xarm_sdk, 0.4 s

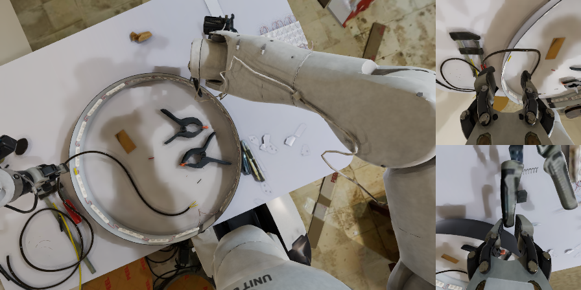R 554 -142 75, 24 -14 -96, -49 -87 0, 24. L 448 405 141, 4 2 -100, 18 -98 -1, 52. Camera 341 -40 759, 0 0 -100, -40 -91 0
right.set_servo_cartesian([553.6, -141.6, 75.3, 179.9, -15.9, -29.2])
right.set_gripper_position(169)
left.set_servo_cartesian([448.1, 405.3, 141.3, -179.3, -2.3, 10.5])
left.set_gripper_position(366)

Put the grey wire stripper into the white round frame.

right.set_servo_cartesian([528.3, -121.5, 99.8, 179.9, -15.9, -24.2])
right.set_gripper_position(46)
left.set_servo_cartesian([448.1, 405.2, 141.3, -179.2, -2.3, 10.5])
left.set_gripper_position(374)
